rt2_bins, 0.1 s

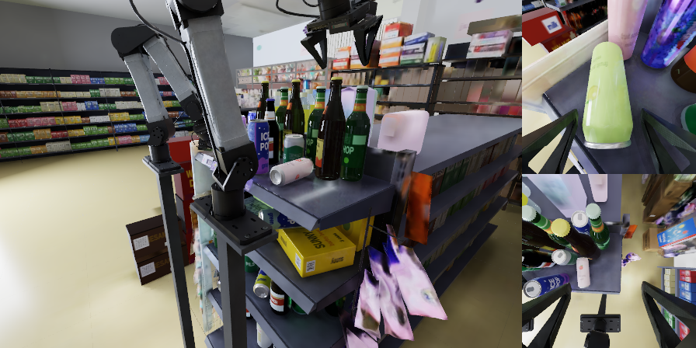R 272 -270 543, 46 2 -89, 2 -100 -1, 98. L 230 221 261, 63 52 -58, 63 -78 -2, 86. Camera -206 -600 482, 58 74 -34, 79 -61 0

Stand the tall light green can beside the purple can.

0 128 128 128 128 128 128 0 128 128 127 129 129 127 35
